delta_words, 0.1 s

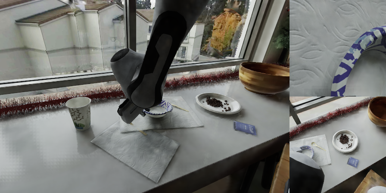R 11 357 549, 30 91 28, 65 -41 64, 15. Camera 405, 1 46 89, 100 -2 0

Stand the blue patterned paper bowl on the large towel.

R left 6 down 7 away 5 tipleft 1 close 1
